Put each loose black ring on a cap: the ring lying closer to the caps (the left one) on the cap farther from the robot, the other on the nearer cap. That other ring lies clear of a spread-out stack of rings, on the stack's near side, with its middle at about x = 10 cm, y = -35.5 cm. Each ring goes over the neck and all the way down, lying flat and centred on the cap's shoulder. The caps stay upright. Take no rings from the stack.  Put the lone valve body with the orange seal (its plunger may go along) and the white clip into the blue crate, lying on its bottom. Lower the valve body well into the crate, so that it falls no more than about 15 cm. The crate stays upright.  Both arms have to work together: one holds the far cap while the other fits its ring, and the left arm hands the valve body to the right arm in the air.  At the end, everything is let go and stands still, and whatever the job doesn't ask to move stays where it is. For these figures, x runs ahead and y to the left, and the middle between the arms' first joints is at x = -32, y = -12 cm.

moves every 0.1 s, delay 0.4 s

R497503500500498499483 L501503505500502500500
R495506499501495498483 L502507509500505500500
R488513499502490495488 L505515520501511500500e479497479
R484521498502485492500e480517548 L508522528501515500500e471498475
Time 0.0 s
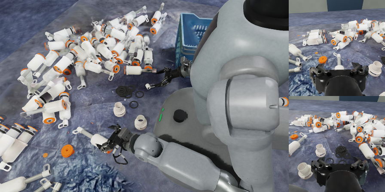C554 R515699426420558517521499598097e659625399 L448698334427557538547502588097e583645263

R477524499503480490500e470520562 L511531535500520500500
R476529498504477488500 L512535541500523499500
R475529499504477488500 L511537541500524499500
R477531499504477488500 L511536542501524500500
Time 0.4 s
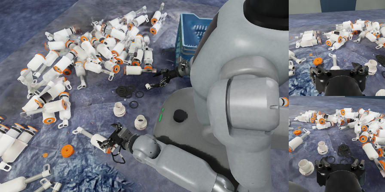C554 R511703425422562509510498599081e655629407 L449701341431555547557502582097e578645259

R477532500504477488500 L512538540500524500500
R478534500504477487500 L512539540500524499500
R480538500504480488500e436502542 L508538537500520499500
R482542500504481489500e437502529 L506539534499517500500
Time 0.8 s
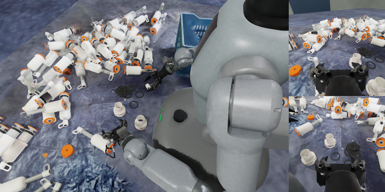C554 R501714422434574488478495597081e638637431 L454713359451554568581500558097e561646255

R488547498503485491500 L506539531499513499500
R488548497502490493500 L503538527500509499500
R494544493500494495500 L501534521500505499500
R495537494500498498500 L501532516
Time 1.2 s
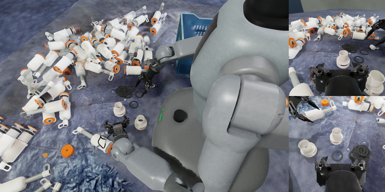C554 R490727421453584474448497585081e613640449 L459726377475553581596501529097e542650262

R500527496 L500522510
R499516497 L501515506
R498507500 L499508501
R499502500 L500503500
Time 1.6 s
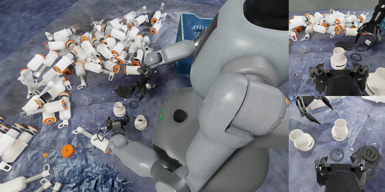C554 R485744421463588470437499577081e597643451 L459739388485552584598500518097e532654275

hold
hold
hold
R498502499 L500503504
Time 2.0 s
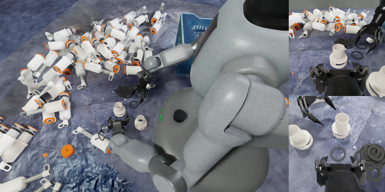C554 R485750420463588470437500577081e594645448 L459744390485553584598500518097e530655280

R497503498 L500506508
R495508495 L501513517
R493511493 L500519522
R494512492 L500520523
R495512494 L498520520
R497509497 L498516515e483496521
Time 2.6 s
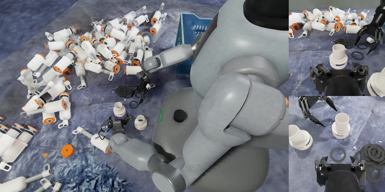C554 R484751419463588471437499577081e593646447 L459746393485552584598500517097e529655283

R498506498 L499512510e484495514
R498504499 L500509505
R498504499 L501506504
R499502499500500500468 L500503502500501500473
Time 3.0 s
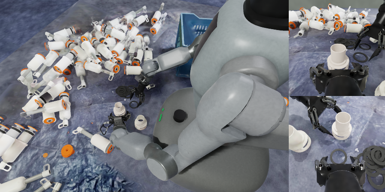C554 R482755417463588470436499577081e590647445 L458752402485552584598500518097e525655294

R500501500500500499468 L500502500500500500473
R500501500500500500478 L501501500499500500482
R501501500500500500488 L502501500499500500490
R501501500500500500488 L502501500500500500490
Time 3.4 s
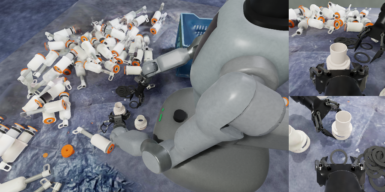C554 R481756416463588470437499577076e589648444 L458755405485552584599500517093e521654298

R502502500500500499488 L501501499500500500491
R502502500
R502501500
R502501500
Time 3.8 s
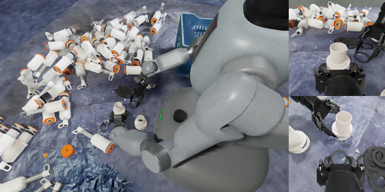C554 R481756416463588470436499577062e589648444 L458755405485553584599500517080e520654298

R502502500
R502501500
R502501500
R502502500
R502501500
R502501500
R502501500
R502502500
R502502500
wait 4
R501495500
R501490500
R499473499499499501490
R497461499
R493447500499499502490
R491439497499498503490
R477446488495493507490
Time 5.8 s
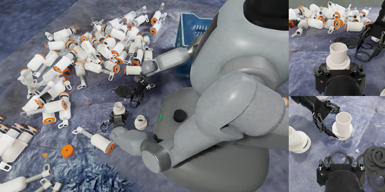C554 R481754416465589470436500577062e589647445 L458755405485553584599500517080e520654298

R463457478491489509490
R460477478491489509490
R462492477491489509490
R473503480493491506490
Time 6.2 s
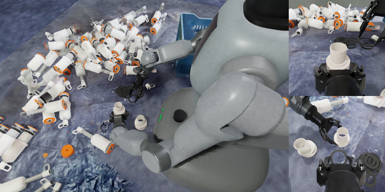C554 R479734414463587466434501575062e591643451 L458755405485553584599500517080e520654298

R478505485494494504490
R486510490496496503490
R490513494498497502490
R495513497
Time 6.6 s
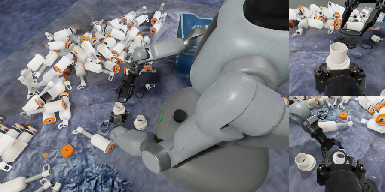C554 R464725405459576450422500563062e581643451 L458755405485553584599500517080e520654298

R497510498
R499505499
R498500500
R497498500
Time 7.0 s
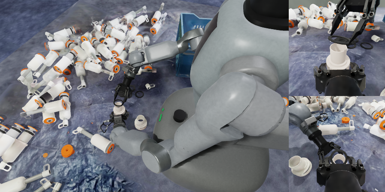C554 R458729401460572444418500558062e574644447 L458755405485553584599500517080e520654298

R497498500
R498498500
R498498500
R498498500
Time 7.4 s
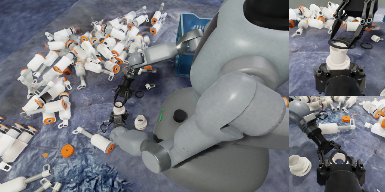C554 R458731401460572444418500558062e573645446 L458755405485553584599500517080e520654298

R498498500
R498498500
R498498500
R499499500
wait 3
R499501501
R500503501
R500505501
R500507499
R499508498
R499507497
R499507498501500499490
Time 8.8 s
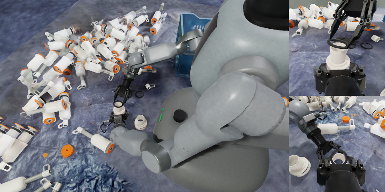C554 R458732401460572443418499558062e573645446 L458755405485553584599500517080e520654298

R500508499502500498490
R500508499503500497490
R500508499505500496490
R500508499505500496490
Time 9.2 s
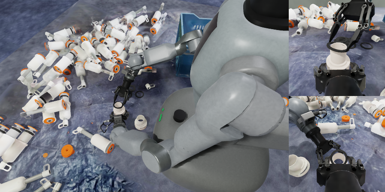C554 R457734401460572444418500558062e571645445 L458755405485553584599500517080e520654298

R500507498504500497490
R500506499503500498490
R501506500503500498490
R500508500504500497490
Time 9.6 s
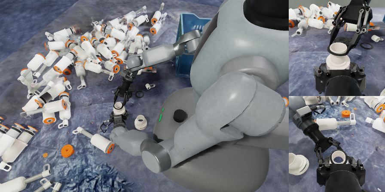C554 R457737401463577448419500558062e569645444 L458755405485553584599500517080e520654298

R500506499503500498490
R500506498502500498490
R501508499503500497490
R501508499503499497490
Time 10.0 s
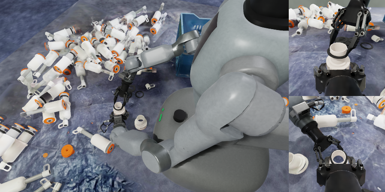C554 R457740401465581452419500558062e567645443 L458755405485553584599500517080e520654298

R501508499503499498490
R501508500503500497490
R501509499503500497490
R501505499
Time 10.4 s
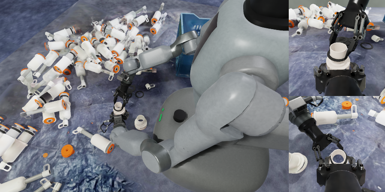C554 R457742401468584455419500558062e564645442 L458755405485553584599500517080e520654298

R501506499502500498490
R501508501503500498490
R501507499503500498490
R501504500502500499516
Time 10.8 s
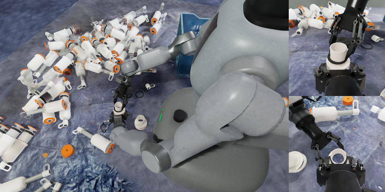C554 R457745401471586458418500558062e562645441 L458755405485553584599500517080e520654298

R500502500500500500516
R501501501500500500512
hold
hold
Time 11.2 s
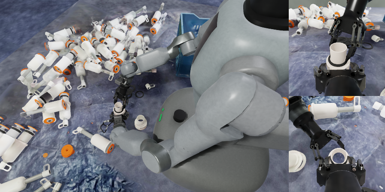C554 R457747401473588461418500558063e560645440 L458755405485553584599500517080e520654298

hold
hold
hold
hold
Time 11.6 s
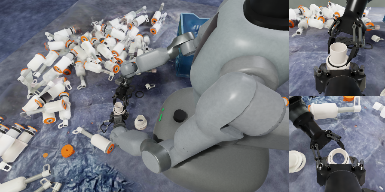C554 R457747401473588461418500558076e560645440 L458755405485553584599500517080e521654298

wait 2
R501495500 L501500500500500500517
R501489501 L501500500500500500517
R502474503 L499498501501500500513
R503462505 L494494503
R504455509 L494489499
R507454511500498501500 L495483495
R519471527500493500500 L498471485e505498460
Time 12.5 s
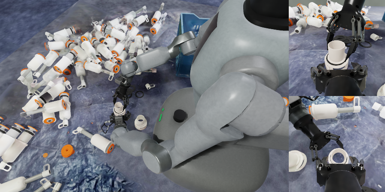C554 R458744401473588462418500558076e562644442 L460756404486554583599500517094e521654297

R528488541500489501500 L499461480e508496449
R536502554501488500500 L501456477502500502500
R540507553501487499500 L502453479502499501500
R540510554501487499500 L497458470500492500500
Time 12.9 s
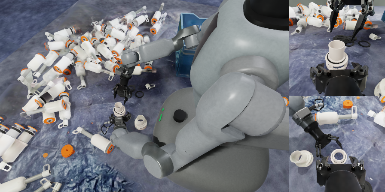C554 R461728405474588460417500555076e567640450 L460754400486554583599499517096e523654292

R539510554501488499500 L493462463499486499500
R536513550501489499500 L495470458497481497500
R533517545501490499500 L490473455495476497500
R525528532501493498500 L491473455495475497500
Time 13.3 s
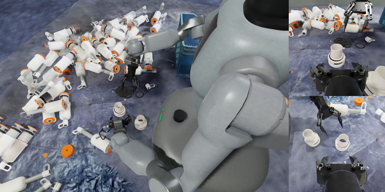C554 R475727423481588456407499538076e575633461 L461741387484556581598499520096e529651271

R517536521501495499500 L491473455496476497500
R507536505500497499500 L489474453495476497500
R503533498 L489476452495475496500
R498522495 L487484459496477497500
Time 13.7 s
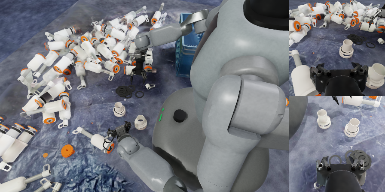C554 R489733441489588454402499522076e579629465 L459734365464565567587497549096e543647256

R499514497 L485493463496479498500
R498505499 L484509479498486499500
R499501499 L484521493500493499500e489508510
L486520498499496500500e483505504
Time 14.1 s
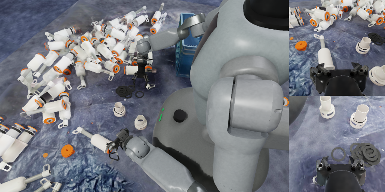C554 R493747444492589454402500518076e575632462 L457729343449574544564498577096e558645252

L490512500
L494503503
L495499502
L495495503
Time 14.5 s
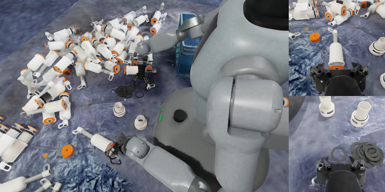C554 R493749444492589454402501518076e573633461 L452734335444577532550500587096e562648257

L495495503
L495495503
L495495503
L495495503
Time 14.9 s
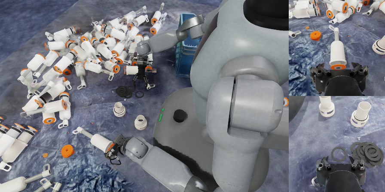C554 R493749444492589454402500518076e573633461 L451737335444577531549501587096e559648257

L495496502
L497497501
L498498501
L498498500
L498499500
L498499500
L498499500
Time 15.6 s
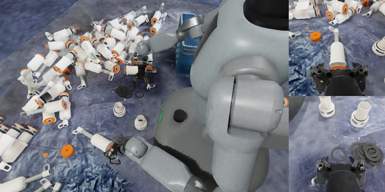C554 R493749444492589454402500518076e573633460 L451736336444577531549501587096e559648258

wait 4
R499502499 L497504501
R499504497 L495508503
R500509494 L490517508
R500514492 L486525511e478507512
R501515491 L484527510e475507513
R501514492 L485527507
R502510496 L490522506
